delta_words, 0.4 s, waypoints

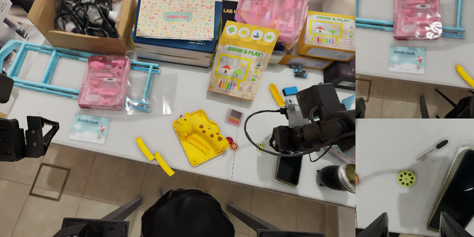R 315 554 88, -1 100 3, 100 1 -3, 49. L -290 346 89, 1 88 48, 100 1 -5, 98. Camera 659, 1 96 28, 100 -1 0

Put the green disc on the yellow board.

R left 11 down 51 away 3 tipnear 2 cw 2 close 1
